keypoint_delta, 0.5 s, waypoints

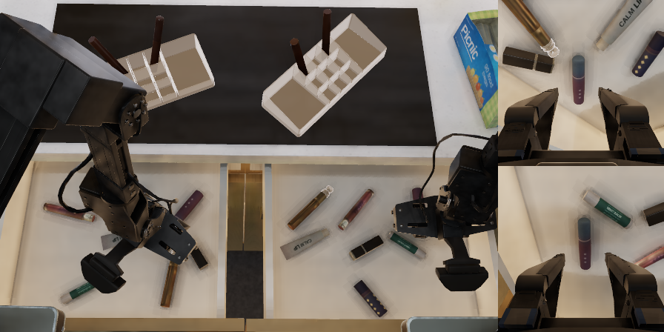R 326 892 279, 10 98 17, -99 10 -1, 45. L -124 893 274, 8 96 27, -80 -10 60, 44. Camera 810, 2 92 39, 100 -2 0

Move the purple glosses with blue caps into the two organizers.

R507562512491501500509499500 L506558516506500494493499504
